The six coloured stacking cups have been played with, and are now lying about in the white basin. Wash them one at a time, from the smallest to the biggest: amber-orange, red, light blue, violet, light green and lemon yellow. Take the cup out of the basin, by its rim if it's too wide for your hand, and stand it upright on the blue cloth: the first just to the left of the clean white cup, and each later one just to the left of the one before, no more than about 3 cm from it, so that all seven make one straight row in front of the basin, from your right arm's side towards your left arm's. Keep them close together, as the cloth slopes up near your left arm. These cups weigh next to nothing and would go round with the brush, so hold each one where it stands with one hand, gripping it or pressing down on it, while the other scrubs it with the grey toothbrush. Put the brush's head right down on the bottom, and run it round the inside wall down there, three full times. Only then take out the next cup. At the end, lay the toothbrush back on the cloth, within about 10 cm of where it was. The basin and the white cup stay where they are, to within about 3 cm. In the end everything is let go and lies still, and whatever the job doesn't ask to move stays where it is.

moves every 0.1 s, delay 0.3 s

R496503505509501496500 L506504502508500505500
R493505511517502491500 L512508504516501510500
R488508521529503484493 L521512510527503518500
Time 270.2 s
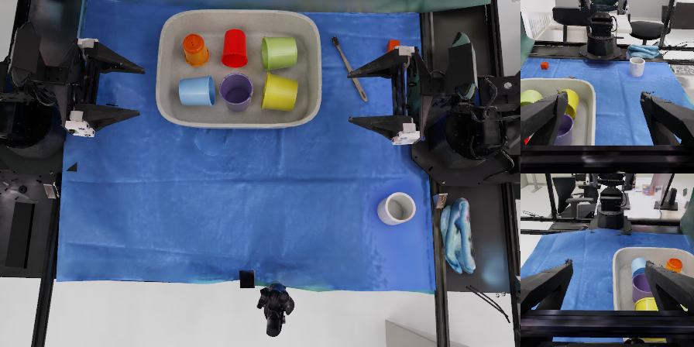C578 R537654315400506501501498600070 L453655318599510498498497400069

R484508527537502480493 L526513515534504523500
R486511533542499475489 L524516523539506527500
R488514536543496471492 L520517529540508529500
R495516537538492468489 L510517536538509531500
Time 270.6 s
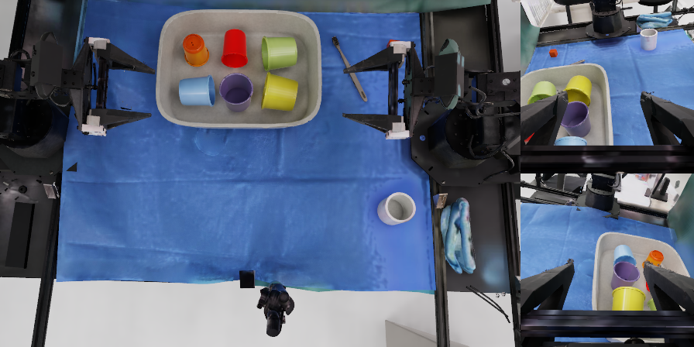C578 R536658320402521506500473596065 L458661320596528501495520402069

R500518537534490466492 L502518541537510533500
R512519534531485466489 L501518546534511536500
R523519532530481465492 L503517548532512537500
R534520528525478464489 L503518551527512539500
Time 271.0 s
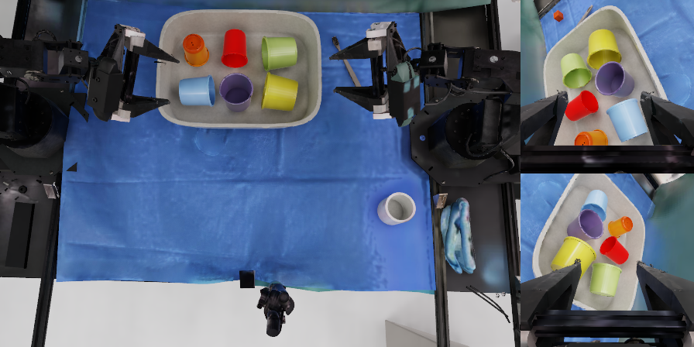C578 R534666332416551518472430566051 L462671331579560513467558426069

R540522523521475462492 L503517554525513541500
R536521522514472462500 L501517558520513543500
R530519523509471462500 L500515559518513544500
R524518523501469463500 L497518556513511541500
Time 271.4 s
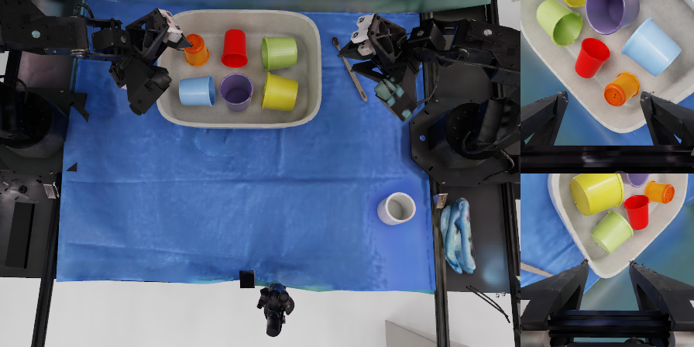C578 R544676342441578522427437525037 L462680349545584530427554458069

R521517523495467464500 L496521551510510538500
R517526520491473470500 L498524533506505523500
R514534517490478477500 L500524515503502509500
R508535510494488487500 L503511504
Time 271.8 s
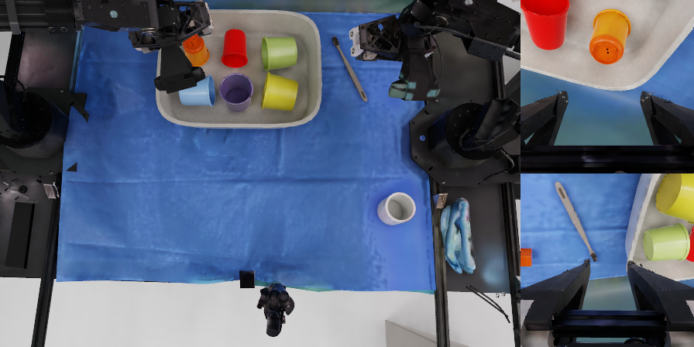C578 R555684350477596512404479483035 L461690369502590543403512480069

R503532505498496495500 L502501501
R501520501 L499495500
R502509499 L499494500
R502501499 L499494500
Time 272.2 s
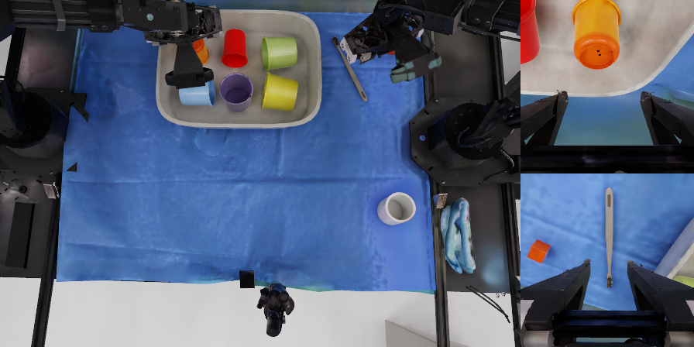C578 R559696355500600499408500462035 L461699374490588546401497484069

R502500498 L499494500
R502500498 L499493500
R502499499 L500493500
L500494500
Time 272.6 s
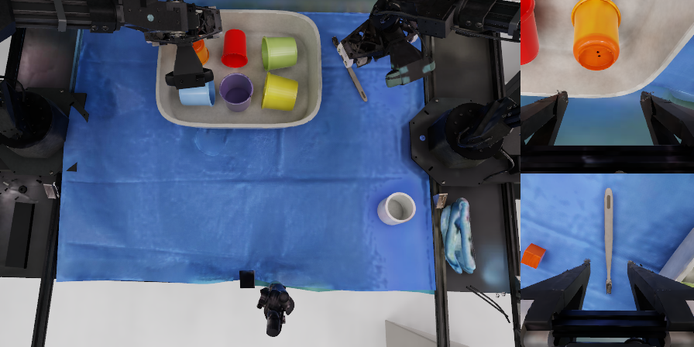C578 R559700355500600499408500461035 L461699375490588546401497484069

L500495500
L500498500
hold
hold
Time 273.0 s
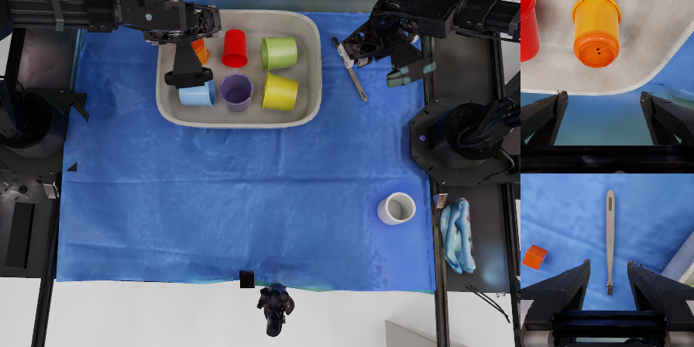C578 R559700355501600499408501461035 L461698375491588546401498484069

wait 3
R499509500 L502506499
R499517500499499500500 L504511498
R499531501 L506523497
R499542500 L507533496
R500547500 L506541495
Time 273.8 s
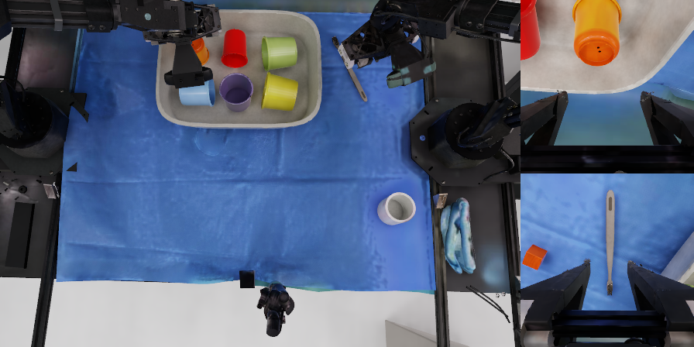C578 R559701355501600499408500461035 L461698375492588546401499484069

R500547500500500500500 L503544496
R500537501 L501537497
R501527500 L500529498
R501516500 L499520498
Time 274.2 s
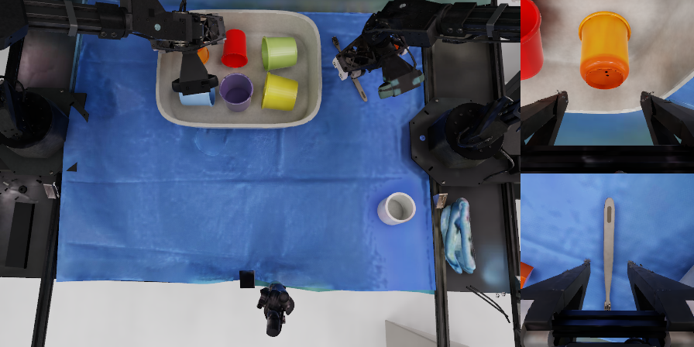C578 R559715355501600499409500460035 L463706374492588547401500483069

R502509499 L499516497
R502505500 L499512497
R502505499 L498509498
R502504500 L499509497
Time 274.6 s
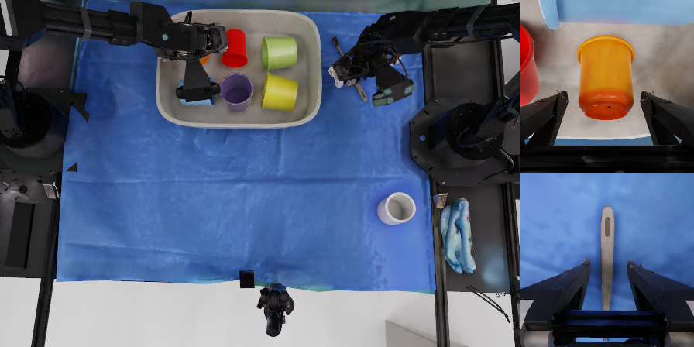C578 R558723355500600499409500460035 L463714374492588547401500483069

R502503499 L499508497
R502502500 L500508497
R502502500 L500505498
R502502500 L500503499
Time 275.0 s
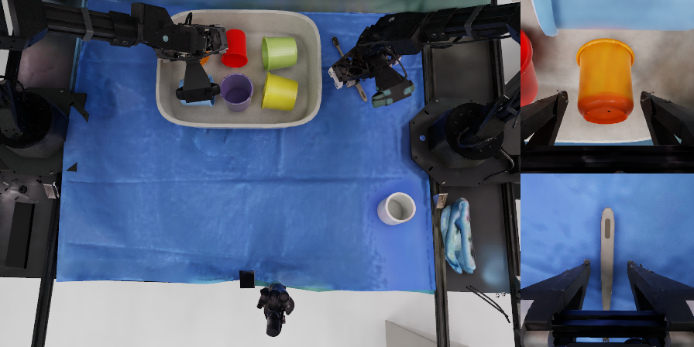C578 R558724355500600499409500460035 L463715374492588547401500483069

R502502500 L500501500
L499501500500500500460
L499501500500500500460
L500500500500500500460
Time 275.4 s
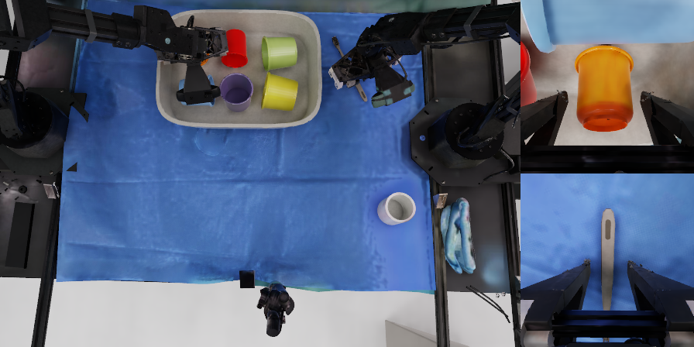C578 R559724355500600499409500460035 L463716374491588546401499484069

L500500500500500500460
L500500500500500500460
L500500499500500500460
hold
